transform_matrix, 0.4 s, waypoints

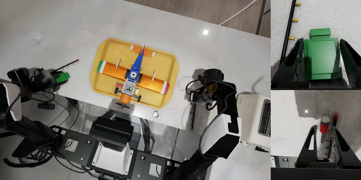R 369 -307 35, -15 -1 -99, 7 -100 0, 20. L 294 368 15, 61 -53 -58, -65 -76 0, 51. Camera 275 -35 810, 8 3 -100, 29 -96 -1
right matrix: 0.986 0.067 -0.154 0.369 0.067 -0.998 -0.006 -0.307 -0.154 -0.004 -0.988 0.035; gripper: 0.020
left matrix: 0.442 -0.653 0.615 0.294 -0.378 -0.757 -0.533 0.368 0.813 0.003 -0.582 0.015; gripper: 0.051

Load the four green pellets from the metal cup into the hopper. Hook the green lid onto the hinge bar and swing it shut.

right matrix: 0.987 0.069 -0.148 0.368 0.069 -0.998 -0.007 -0.308 -0.149 -0.003 -0.989 0.030; gripper: 0.019
left matrix: 0.473 -0.634 0.612 0.293 -0.357 -0.773 -0.524 0.368 0.805 0.029 -0.592 0.012; gripper: 0.066
